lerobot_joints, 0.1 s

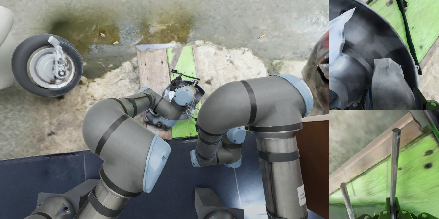R joints -78 -172 -125 46 111 135, 417 -250 209, 23 41 -88, -87 49 0, 7. L joints -121 -168 -78 -1 90 -89, 591 -207 219, 33 -20 -92, 78 -49 39, 65. Camera 342 -102 1192, 13 4 -99, 6 -100 -4
{"right_j1.pos": -77.8, "right_j2.pos": -171.9, "right_j3.pos": -125.2, "right_j4.pos": 46.4, "right_j5.pos": 110.6, "right_j6.pos": 134.9, "right_grip.pos": 8, "left_j1.pos": -120.8, "left_j2.pos": -168.4, "left_j3.pos": -78.2, "left_j4.pos": -0.8, "left_j5.pos": 89.8, "left_j6.pos": -89.0, "left_grip.pos": 74}

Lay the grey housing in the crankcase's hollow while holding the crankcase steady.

{"right_j1.pos": -77.9, "right_j2.pos": -171.5, "right_j3.pos": -125.6, "right_j4.pos": 46.4, "right_j5.pos": 110.7, "right_j6.pos": 134.8, "right_grip.pos": 46, "left_j1.pos": -120.8, "left_j2.pos": -165.9, "left_j3.pos": -81.3, "left_j4.pos": -0.2, "left_j5.pos": 89.8, "left_j6.pos": -88.9, "left_grip.pos": 74}
